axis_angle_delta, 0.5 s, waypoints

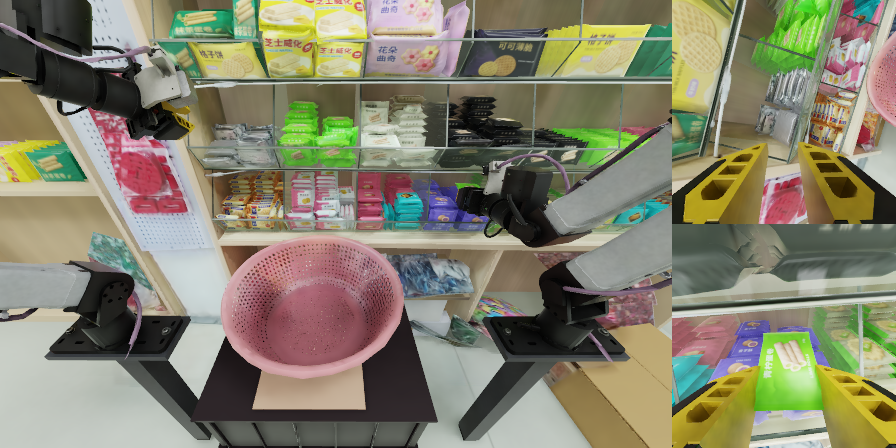R 331 -377 139, 98 -7 -19, -8 -100 -2, 50. L 244 294 347, 82 -38 -42, -54 -30 -79, 29. Camera -251 -1 428, 83 0 -55, 0 -100 0

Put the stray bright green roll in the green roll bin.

right position: -9.3 15.7 5.9; rotation: -0.37 -0.25 0.89 8.6; gripper: 4.8
left position: 0.0 0.0 0.0; rotation: 0.97 0.23 0.09 0.1; gripper: 2.8
